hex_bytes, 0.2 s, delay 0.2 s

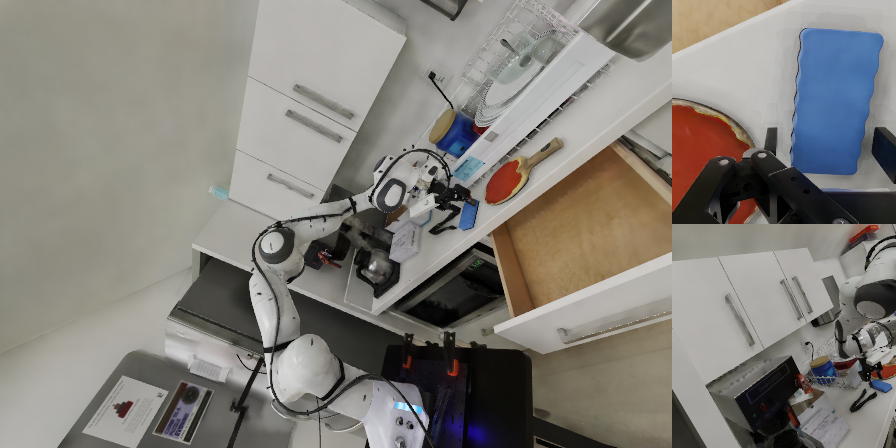R -19 511 903, 1 100 1, -63 0 78, 70. Camera 540, -29 14 95, 44 90 0

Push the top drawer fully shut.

A237338087C47887F44AE
